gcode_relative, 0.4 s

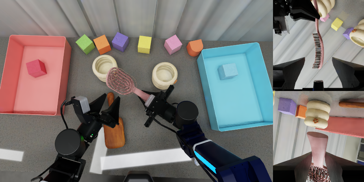R 437 -4 161, 57 78 -27, -82 54 -18, 24. L 407 99 251, 85 -49 -21, 25 72 -65, 69. Camera 308 6 855, 20 2 -98, 2 -100 -2

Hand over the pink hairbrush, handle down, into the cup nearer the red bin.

T1 G91 G1 X0.0 Y0.0 Z0.0 A0.0 B0.0 C0.0 S0.0
T2 G91 G1 X39.0 Y-18.7 Z-12.3 A-0.7 B0.5 C-0.2 S67.8
